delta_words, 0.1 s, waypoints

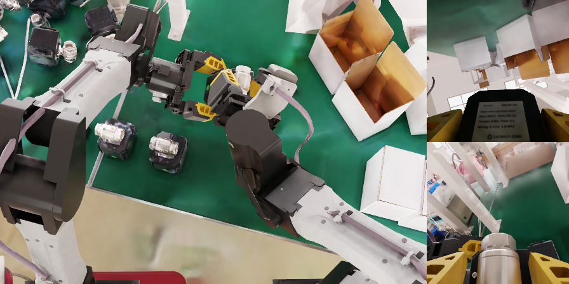R 60 639 357, -7 23 97, 87 48 -5, 48. L 24 711 372, 93 37 -9, 19 -25 95, 61. Camera 864, 2 93 36, 100 -2 0

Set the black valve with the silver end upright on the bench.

R left 1 down 2 away 1 tipaway 0 close 13 L right 0 tipaway 0 close 16
